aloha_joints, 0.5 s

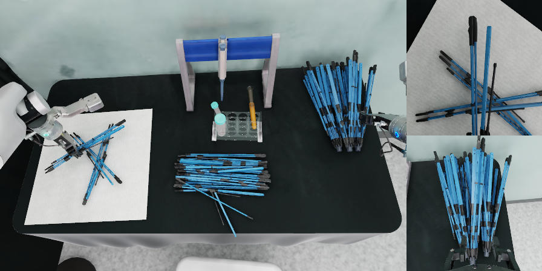R joints 40 69 -41 -98 101 46 -35, 531 -396 182, 64 -2 -77, -5 -100 -2, 40. L joints -97 54 128 -54 -40 31 -61, 472 480 87, -1 1 -100, -79 -62 0, 20. Camera 152 -11 876, 42 10 -90, 3 -100 -9
[-1.686, 0.939, 2.233, -0.947, -0.691, 0.546, -1.071, 0.29, 0.696, 1.207, -0.723, -1.705, 1.757, 0.797, -0.607, 0.57]

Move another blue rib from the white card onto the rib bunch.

[-1.764, 0.973, 2.231, -1.080, -0.680, 0.629, -1.063, 0.00, 0.696, 1.207, -0.723, -1.705, 1.757, 0.797, -0.607, 0.57]
